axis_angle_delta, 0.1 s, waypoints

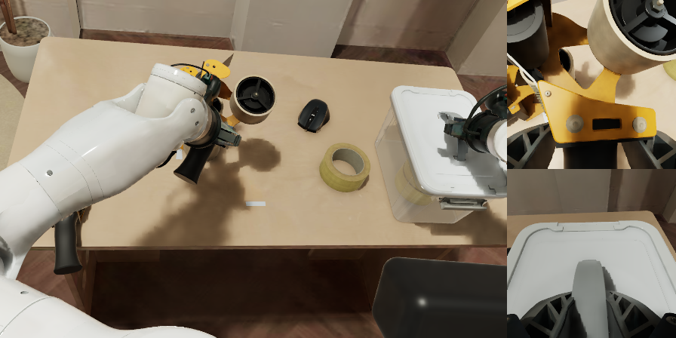R 598 -344 203, 75 2 -66, 4 -100 1, 24. L 513 171 185, 52 -29 -81, -40 -91 7, 46. Camera -33 203 853, 57 -14 -81, 0 -99 17

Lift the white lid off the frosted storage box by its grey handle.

right position: -0.1 0.5 3.7; rotation: 0.31 -0.92 -0.25 0.7; gripper: 0.0
left position: 0.0 0.0 0.0; rotation: -0.04 0.57 0.82 0.3; gripper: 0.1
